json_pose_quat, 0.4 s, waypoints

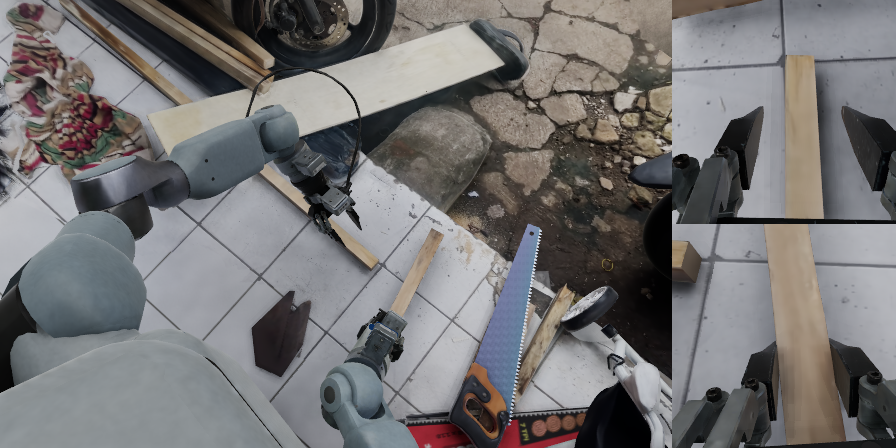R 343 57 50, 57 17 -80, 28 -96 0, 32. L 404 255 71, 7 -70 -71, -99 -11 1, 52. Camera 134 0 1188, 22 25 -94, 75 -66 0
{"right": {"position": [0.343, 0.057, 0.050], "rotation": [0.045, -0.940, -0.135, -0.311], "gripper": 0.032}, "left": {"position": [0.404, 0.255, 0.071], "rotation": [0.259, 0.688, -0.616, 0.283], "gripper": 0.052}}

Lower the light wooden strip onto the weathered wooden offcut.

{"right": {"gripper": 0.000}, "left": {"position": [0.403, 0.256, 0.019], "rotation": [0.254, 0.687, -0.619, 0.284], "gripper": 0.051}}
